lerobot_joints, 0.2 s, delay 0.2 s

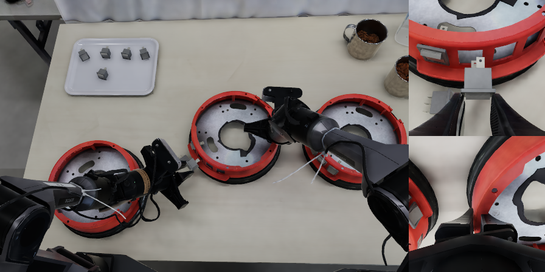R joints 35 110 -64 -16 36 51, 338 -104 63, 27 -2 -96, 5 100 0, 8. L joints -22 95 -16 43 -32 -15, 241 114 59, 44 -56 -70, -79 -61 -1, 23. Camera 0 1 853, 38 8 -92, 6 -100 -7
{"right_j1.pos": 34.8, "right_j2.pos": 109.8, "right_j3.pos": -63.9, "right_j4.pos": -16.4, "right_j5.pos": 36.4, "right_j6.pos": 50.7, "right_grip.pos": 8, "left_j1.pos": -22.5, "left_j2.pos": 94.6, "left_j3.pos": -16.3, "left_j4.pos": 42.7, "left_j5.pos": -31.9, "left_j6.pos": -15.2, "left_grip.pos": 23}

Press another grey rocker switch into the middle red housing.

{"right_j1.pos": 35.4, "right_j2.pos": 110.7, "right_j3.pos": -63.1, "right_j4.pos": -16.5, "right_j5.pos": 36.5, "right_j6.pos": 50.9, "right_grip.pos": 0, "left_j1.pos": -13.1, "left_j2.pos": 98.8, "left_j3.pos": -18.4, "left_j4.pos": 59.4, "left_j5.pos": -38.1, "left_j6.pos": -17.9, "left_grip.pos": 17}
